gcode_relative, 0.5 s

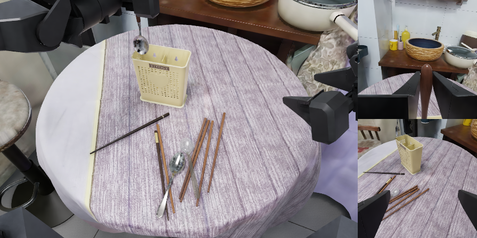R 209 -204 265, 66 56 -50, 64 -77 0, 86. L 443 113 327, 93 -35 -13, -34 -93 10, 12. Camera -95 2 550, 63 1 -77, 2 -100 1

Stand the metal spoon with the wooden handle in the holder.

T2 G91 G1 X10.4 Y-12.2 Z-90.4 A1.4 B-2.1 C-0.2 S0.0
